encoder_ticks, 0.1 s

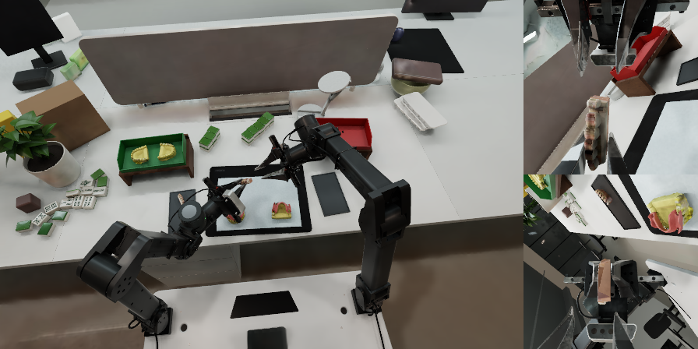R joints 18 110 98 -59 -63 63, 348 -30 212, -13 89 -43, -63 -41 -66, 31. L joints -32 96 27 71 16 44, 340 39 170, 67 -74 3, -53 -50 -69, 16. Camera -86 -1 887, 53 -3 -84, -9 -100 -2
2252,3304,3161,1382,1335,2767,31,1683,3136,2353,2860,2233,2553,16

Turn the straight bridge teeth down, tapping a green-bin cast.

2252,3304,3161,1382,1336,2767,31,1681,3136,2353,2865,2229,2553,11
